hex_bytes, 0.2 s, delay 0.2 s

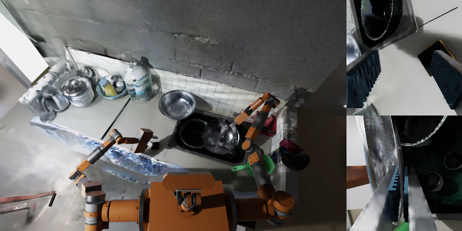R 374 1128 671, -52 84 -18, 55 49 68, 4. L -160 1208 598, 57 74 35, -45 64 -62, 52. Camera 1493, -2 83 56, 100 2 0

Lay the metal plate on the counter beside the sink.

8FD6339AF8B78BAA3DFFF9177368389D58FF94B6DC
